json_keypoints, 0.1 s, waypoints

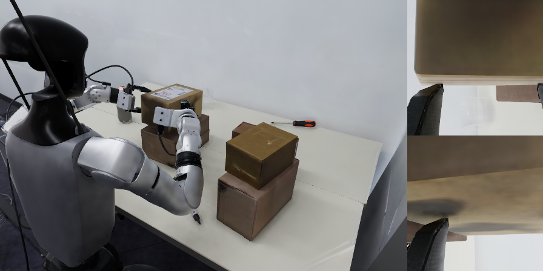R 392 -6 190, 71 67 -22, 31 -1 95, 52. L 396 129 192, 73 -61 -31, -37 2 -93, 53. Camera -273 -499 595, 73 46 -51, 53 -85 1
{"right": {"points": [306.2, -86.0, 216.5, 380.5, -5.6, 155.4, 402.6, -6.3, 224.4]}, "left": {"points": [308.0, 202.0, 228.9, 382.2, 129.7, 158.2, 409.4, 128.2, 225.9]}}

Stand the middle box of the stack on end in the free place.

{"right": {"points": [293.3, -89.7, 251.9, 352.7, 0.0, 187.5, 380.5, 0.3, 254.8]}, "left": {"points": [293.0, 186.0, 263.4, 352.6, 104.1, 189.4, 385.6, 101.9, 254.7]}}
